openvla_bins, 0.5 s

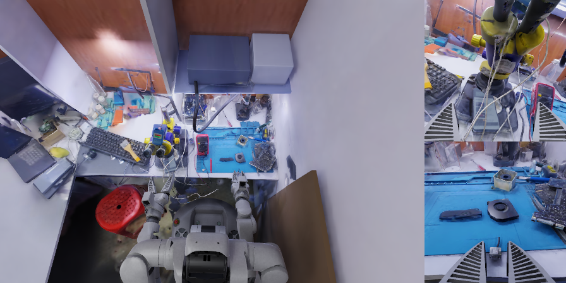R 163 197 1355, 3 -48 88, 100 4 -1, 34. L -270 191 1179, 2 -71 71, 95 -21 -24, 119. Camera 1338, 1 -40 -92

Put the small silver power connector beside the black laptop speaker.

128 129 128 128 128 128 23 128 128 128 128 128 128 253
